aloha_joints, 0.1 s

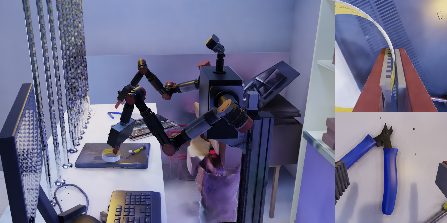R joints 157 -59 -112 -90 27 115 34, 590 -452 70, 53 -23 -81, -40 -92 0, 70. L joints -134 -111 105 -99 -1 126 3, 559 215 67, 29 -21 -93, -48 -87 5, 3. Torso joints 661. Base. Head -14 49. Camera 396 1708 803, -5 -94 -34, -100 5 0
[-2.340, -1.938, 1.836, -1.720, -0.009, 2.194, 0.055, 0.04, 2.736, -1.021, -1.958, -1.573, 0.467, 1.999, 0.602, 1.00, 0.661, 0.000, 0.000, 0.000, -0.247, 0.849]

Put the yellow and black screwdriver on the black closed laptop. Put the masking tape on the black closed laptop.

[-2.363, -2.039, 1.824, -1.627, 0.115, 2.187, 0.117, 0.00, 2.736, -1.022, -1.958, -1.573, 0.467, 1.999, 0.602, 1.00, 0.661, 0.000, 0.000, 0.000, -0.247, 0.849]
